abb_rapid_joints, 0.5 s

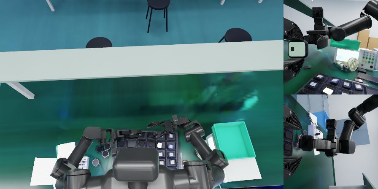R joints -10 -37 35 -74 -33 -20 78, 308 -84 195, -15 98 -12, 98 13 -13, 56. L joints -13 35 -36 -81 -72 -60 15, 301 -17 192, 6 -99 -15, -17 13 -98, 36. Camera 30 -19 1410, 42 -2 -91, -7 -100 -1
T_ROB_R: MoveAbsJ [-10.4,-37.3,34.8,-73.8,-33.4,-20.1,78.3], vmax, fine, tool0;
T_ROB_R: g_MoveTo 56.3;
T_ROB_L: MoveAbsJ [-13.0,34.5,-35.5,-81.2,-71.5,-60.0,15.0], vmax, fine, tool0;
T_ROB_L: g_MoveTo 36.4;

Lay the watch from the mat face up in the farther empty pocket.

T_ROB_R: MoveAbsJ [-26.0,-41.9,38.1,-63.5,-10.1,-28.2,83.3], vmax, fine, tool0;
T_ROB_R: g_MoveTo 57.3;
T_ROB_L: MoveAbsJ [-18.6,36.2,-38.2,-89.4,-62.4,-57.3,-25.0], vmax, fine, tool0;
T_ROB_L: g_MoveTo 25.0;
